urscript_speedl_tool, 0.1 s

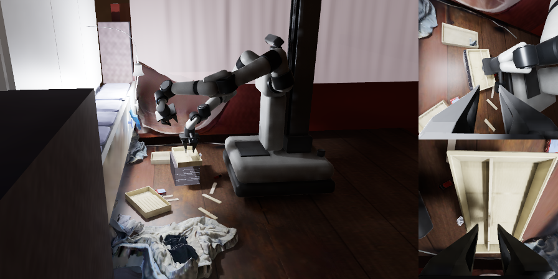R -106 760 1902, -2 100 3, -97 -2 -24, 36. L -182 572 1821, 36 75 56, 90 -43 0, 36. Camera 913, 0 34 94, 100 0 0

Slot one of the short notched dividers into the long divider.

speedl(in_tool([-0.007, 0.013, -0.088, 0.00, 0.00, 0.00]), a=5) # right
rq_move(147) # right
speedl(in_tool([0.000, 0.000, 0.000, 0.00, 0.00, 0.00]), a=5) # left
rq_move(148) # left
